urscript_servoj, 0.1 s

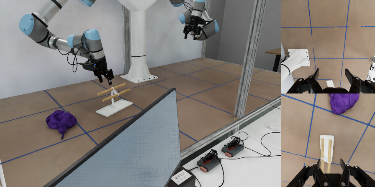R joints 70 -97 106 -76 144 106, 430 -579 185, -7 24 -97, -96 -26 0, 75. L joints -52 -124 -127 -67 -134 -148, 416 189 380, 0 -25 -97, 100 -1 0, 88. Camera 1514 -1150 599, -73 57 -37, 61 79 0
servoj([1.2227, -1.6864, 1.8532, -1.3210, 2.5192, 1.8484]) # right
rq_move(36) # right
servoj([-0.9066, -2.1713, -2.2084, -1.1706, -2.3317, -2.5840]) # left
rq_move(0) # left

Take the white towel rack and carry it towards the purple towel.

servoj([1.3123, -1.6764, 1.9210, -1.5093, 2.5540, 1.7085]) # right
rq_move(0) # right
